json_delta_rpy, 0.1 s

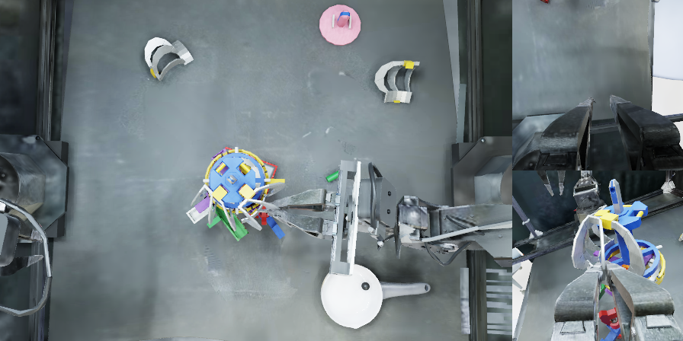R -30 -21 224, 11 98 -14, 96 -14 -25, 2. L -82 298 244, -20 -39 -90, -97 -3 23, 14. Camera -4 6 721, 6 0 -100, 0 -100 0

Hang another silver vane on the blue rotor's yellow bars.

{"right": {"position": {"x": 0.4, "y": 0.2, "z": 0.7}, "rotation": {"roll": -0.2, "pitch": -0.5, "yaw": 0.5}, "grip": 0.00}}
